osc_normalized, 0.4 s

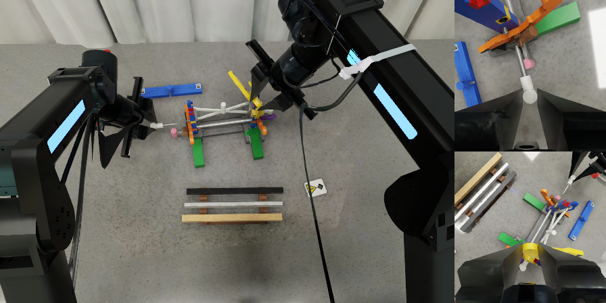R 458 -52 230, -1 44 -90, 79 55 26, 20. L 493 174 103, 16 -36 -92, -94 24 -25, 15. Camera 148 36 761, 37 -4 -93, -9 -100 0

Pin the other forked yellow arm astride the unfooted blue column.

[-0.120, 0.252, 0.036, 0.146, 0.188, -0.164, 1.00, 0.006, -0.014, -0.003, 0.000, -0.014, 0.010, 1.00]
